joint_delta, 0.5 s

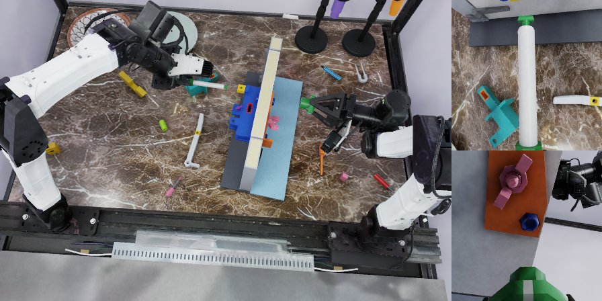R joints 4 100 27 73 -79 -102, 302 -234 170, 19 98 0, -19 4 98, 45. L joints -37 108 97 -52 16 58, 342 88 185, 19 -51 -84, -96 9 -27, 16. Camera -156 -26 926, 39 1 -92, 6 -100 2

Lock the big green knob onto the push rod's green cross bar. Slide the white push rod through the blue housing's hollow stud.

R489491477533468481488 L451551565492504485484
